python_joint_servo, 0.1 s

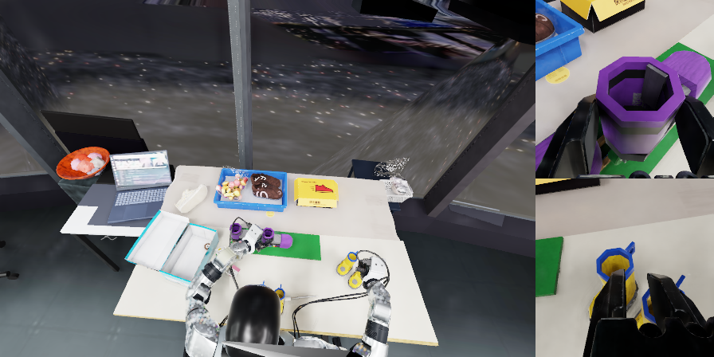R joints -9 -63 -29 4 56 52 15, 333 -376 133, 87 -2 -49, -7 -99 -8, 18. L joints -53 34 -28 3 -46 40 -9, 411 8 121, 68 -64 -36, -69 -73 0, 50. Camera -85 -15 1019, 67 5 -74, 11 -99 3
right.servo_j([-0.160, -1.095, -0.498, 0.067, 0.974, 0.905, 0.258])
right.gripper.move(0.018)
left.servo_j([-0.924, 0.597, -0.494, 0.051, -0.812, 0.699, -0.159])
left.gripper.move(0.050)

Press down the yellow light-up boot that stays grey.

right.servo_j([-0.181, -1.114, -0.456, 0.122, 0.918, 0.905, 0.210])
left.servo_j([-0.928, 0.594, -0.493, 0.049, -0.815, 0.698, -0.162])
left.gripper.move(0.010)
